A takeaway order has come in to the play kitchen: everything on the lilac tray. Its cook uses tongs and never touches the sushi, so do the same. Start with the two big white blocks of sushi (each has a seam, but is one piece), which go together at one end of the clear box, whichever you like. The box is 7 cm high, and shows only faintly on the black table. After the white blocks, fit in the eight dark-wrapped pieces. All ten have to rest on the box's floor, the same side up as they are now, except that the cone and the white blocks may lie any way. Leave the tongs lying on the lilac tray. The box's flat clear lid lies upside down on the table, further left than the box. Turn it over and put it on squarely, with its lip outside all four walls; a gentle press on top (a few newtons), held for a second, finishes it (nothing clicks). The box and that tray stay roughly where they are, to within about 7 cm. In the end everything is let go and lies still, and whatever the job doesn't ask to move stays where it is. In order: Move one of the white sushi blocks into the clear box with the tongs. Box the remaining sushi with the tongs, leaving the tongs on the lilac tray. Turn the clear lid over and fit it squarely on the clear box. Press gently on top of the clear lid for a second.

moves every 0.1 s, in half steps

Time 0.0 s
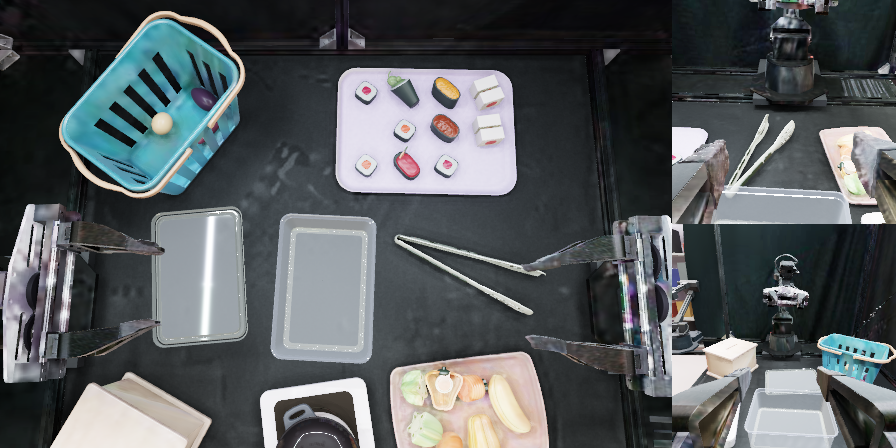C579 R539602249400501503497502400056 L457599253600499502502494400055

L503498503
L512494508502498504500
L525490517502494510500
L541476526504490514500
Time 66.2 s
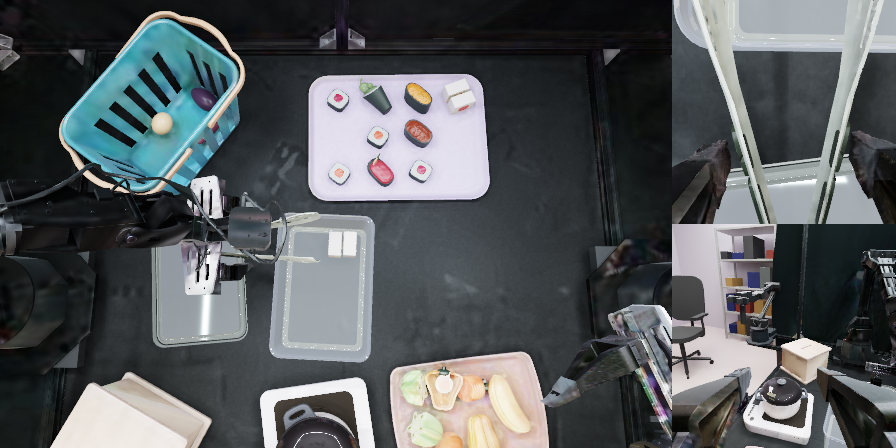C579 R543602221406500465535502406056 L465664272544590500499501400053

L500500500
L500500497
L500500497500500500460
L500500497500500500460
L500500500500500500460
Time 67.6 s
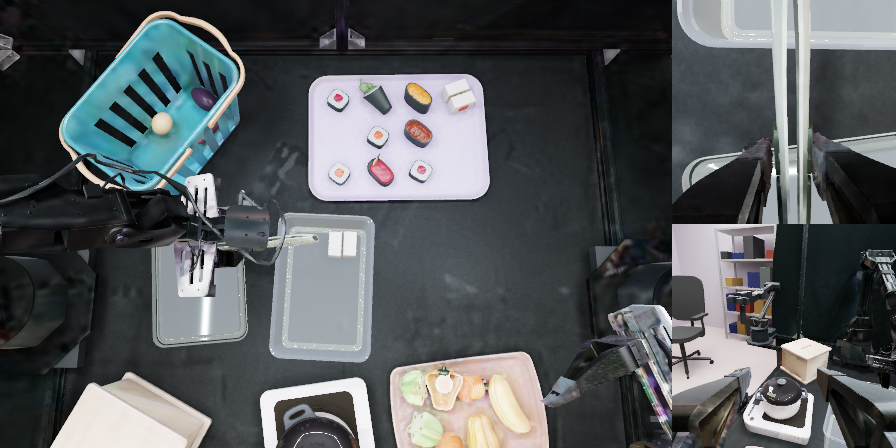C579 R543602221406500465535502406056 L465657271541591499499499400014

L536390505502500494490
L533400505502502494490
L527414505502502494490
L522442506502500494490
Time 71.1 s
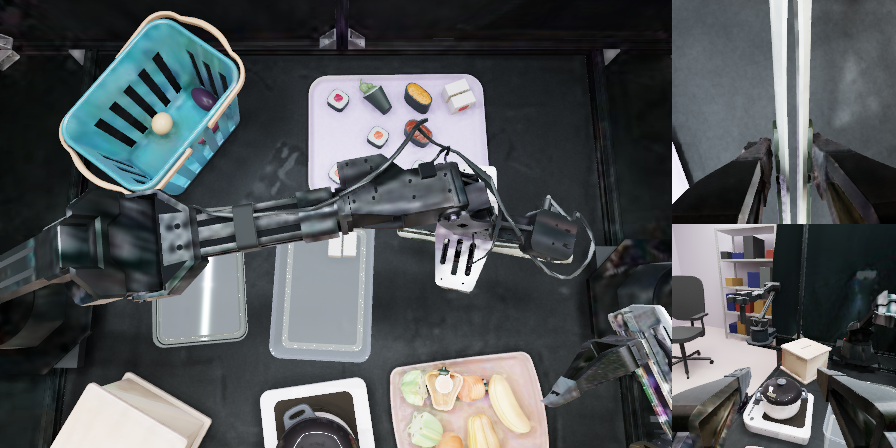C579 R543602221406500465535502406056 L544655269538592490474500403014

L505558486502502507490
L503544487
L505532486502500501490
L502528486
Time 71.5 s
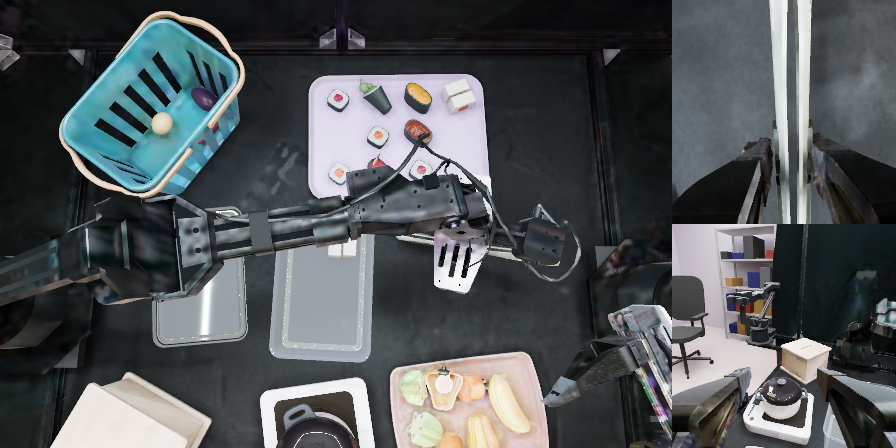C579 R543602221406500465535502406056 L545664269536593491474500403014

L498532485502502504490
L498528485
L498530485
L498534485500502506490
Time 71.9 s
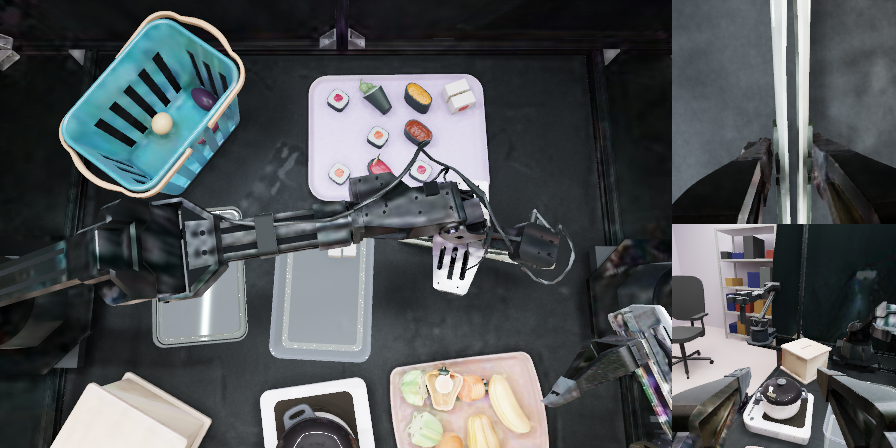C579 R543602221406500465535502406056 L545669269535593491474501403014

L495538488500502506490
L496536486
L499516489
L496510489
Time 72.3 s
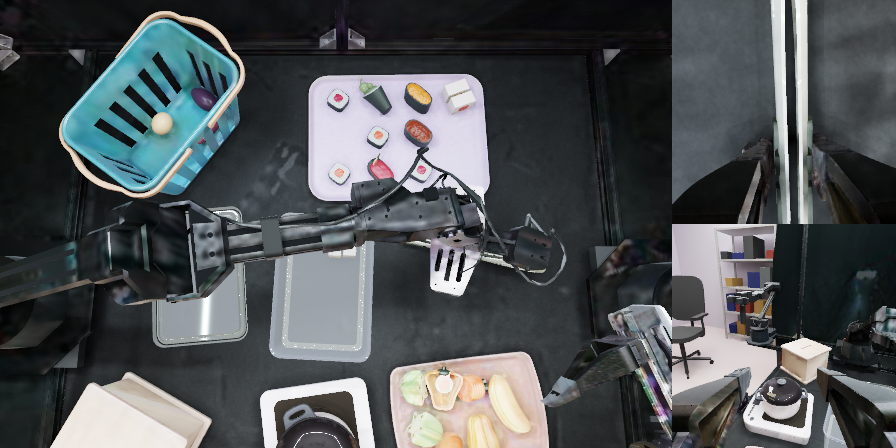C579 R543602221406500465535502406056 L545673269534594492474500403014

L495504488
L495502488
L495502488
L498498487
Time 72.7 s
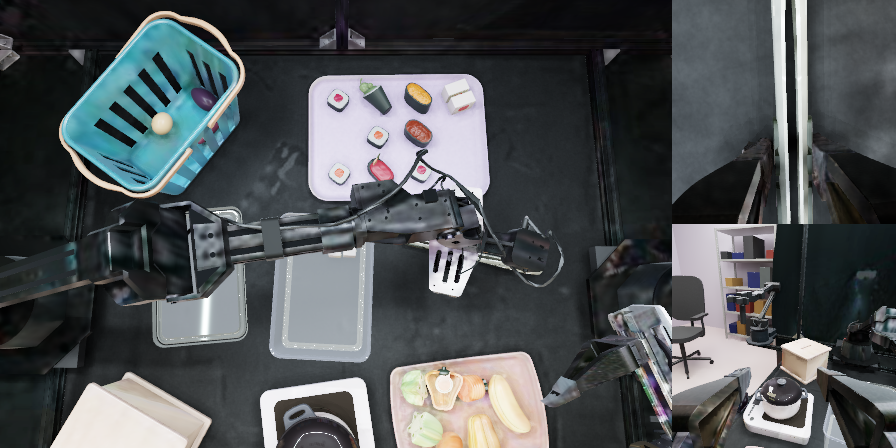C579 R543602221406500465535502406056 L545674268533594491474500403014

L499496489
L499494492
L501492493
L501494493
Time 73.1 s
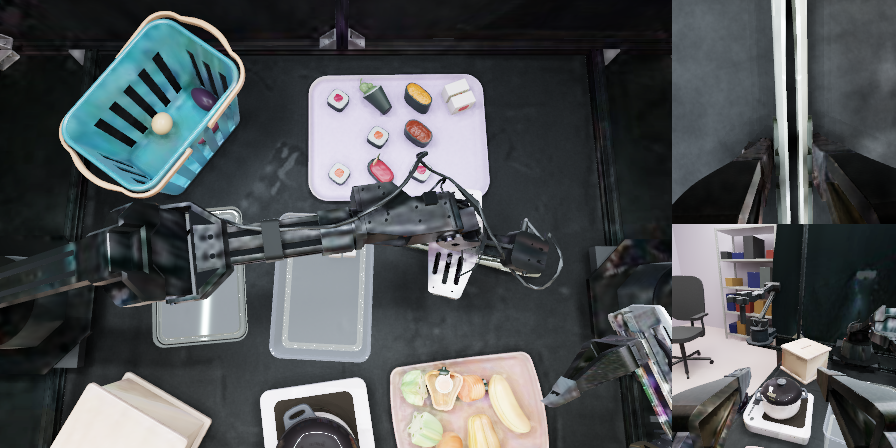C579 R543602221406500465535503406056 L545675267532594491473500404014

L501494496
L501494498
L502494501
L500494503
L502494504
L500494503
L500494503
L502494504
L500496503
L502496501
L502494504
L503496503
L502496504
L502496501
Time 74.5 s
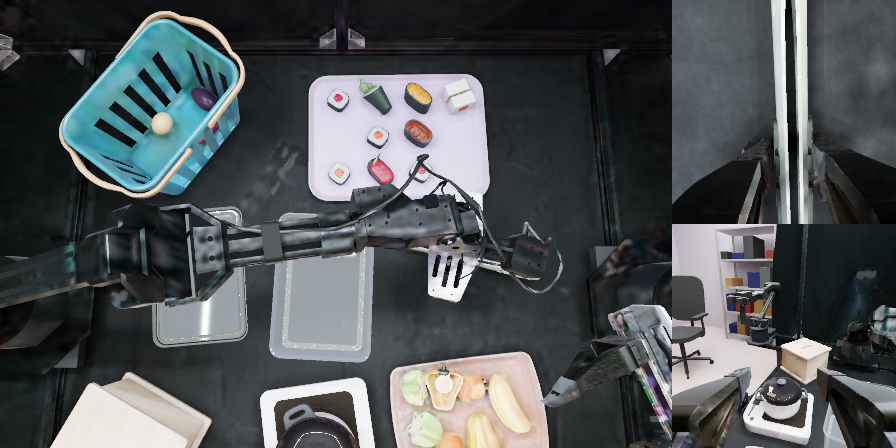C579 R543602221406500465535503406056 L544675267532594491473500404014

L502498504
hold
hold
L502500501502498501538
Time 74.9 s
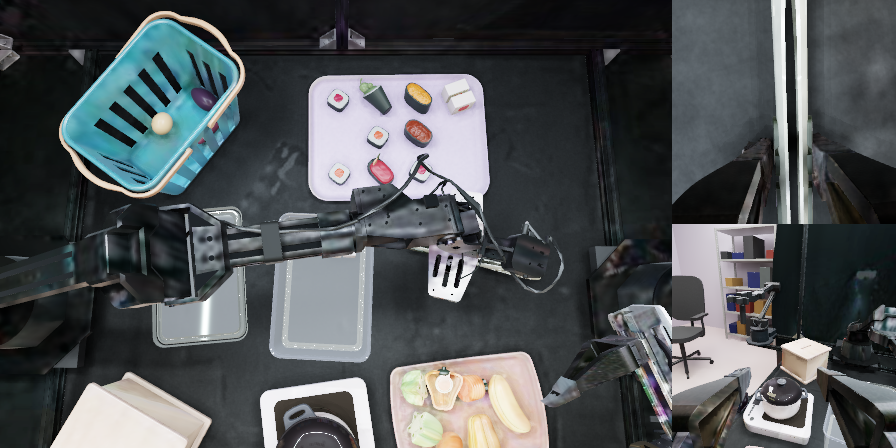C579 R543602221406500465535503406056 L544674267532594491473500404018

L502500501502498501538
L502500501500500500529
L501506498500500500509
L498508499
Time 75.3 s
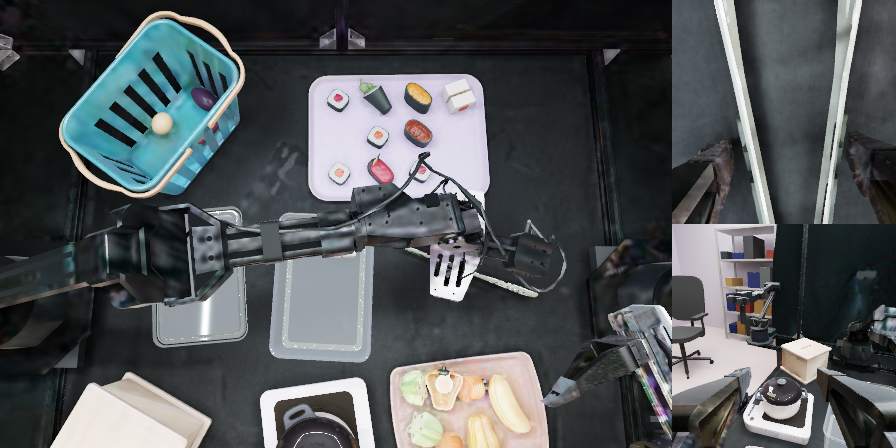C579 R543602221406500465535503406056 L545673267533594492474501404050

L498508499
L498508499
L493508499498500496500
L490506499495500488500
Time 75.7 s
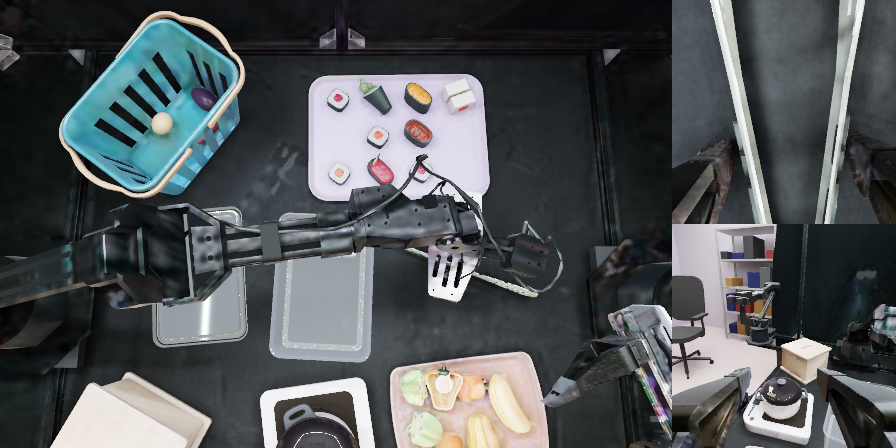C579 R543602221406500465535503406056 L544675266534594491474500404050

L489490504491500474500
L486482509489500464500
L483480514489498458500
L480480520487494457500
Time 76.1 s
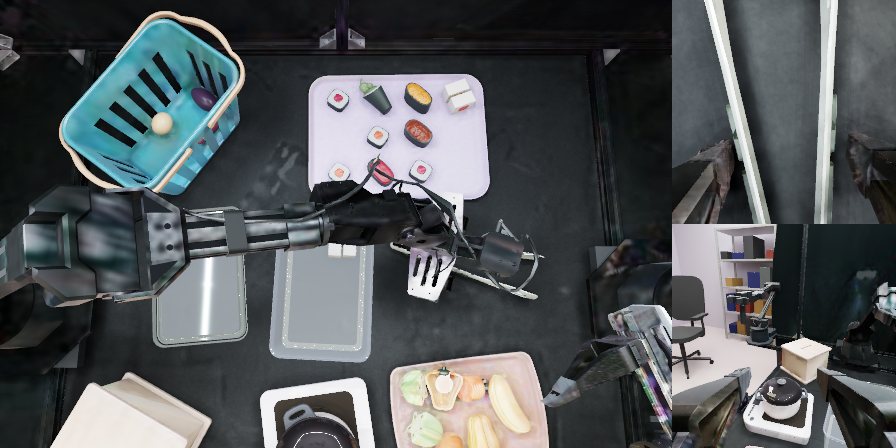C579 R543602221406500465535503406056 L542673265552584484470501405050

L483484517488492465500
L486488517490492475500
L489494512492494488500
L494496510495496496500
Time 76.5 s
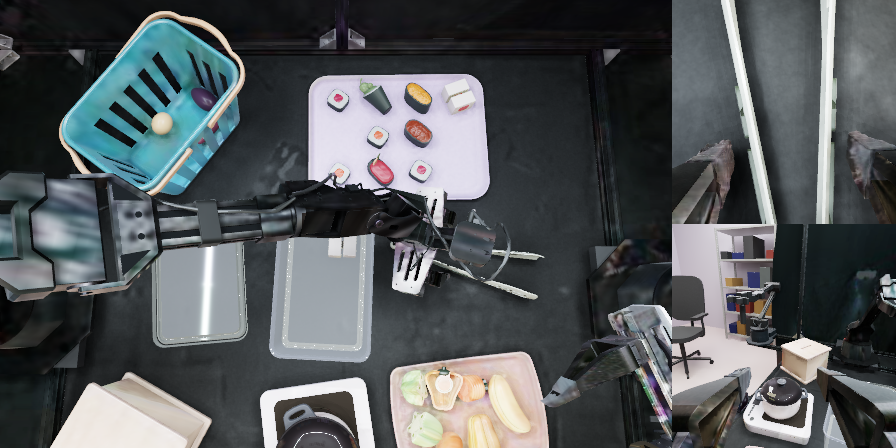C579 R543602221406500465535503406056 L541672266563575482472501404050

L495496509
L494498510
L494498510
L496498507
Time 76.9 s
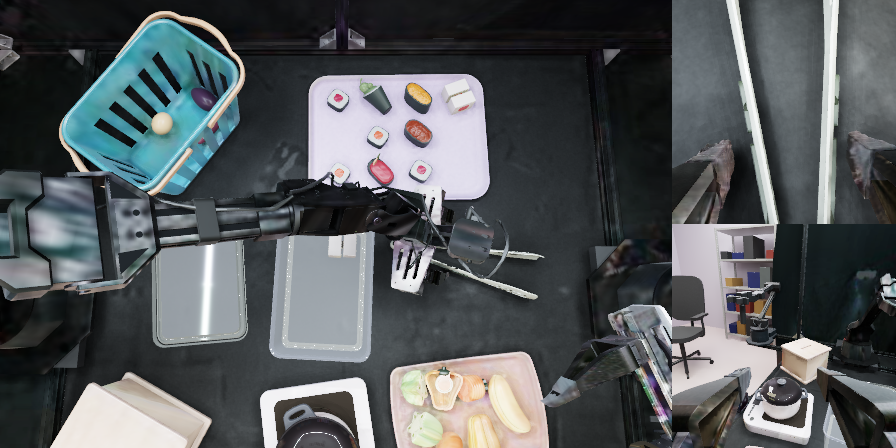C579 R543602221406500465535503406056 L540672267564575482473500404050

L498498506
hold
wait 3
L496498499
L490500496
